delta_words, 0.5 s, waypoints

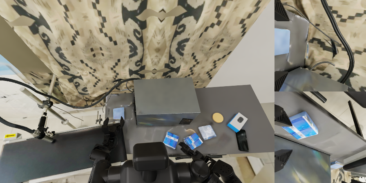R 303 1180 186, -53 58 61, -38 -81 44, 55. L -205 1161 417, 6 36 93, 98 -18 1, 108. Camera 1298, -2 87 49, 100 2 0

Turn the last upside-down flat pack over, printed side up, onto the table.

R right 0 open 1 L right 9 down 10 away 48 tipnear 12 tipleft 5
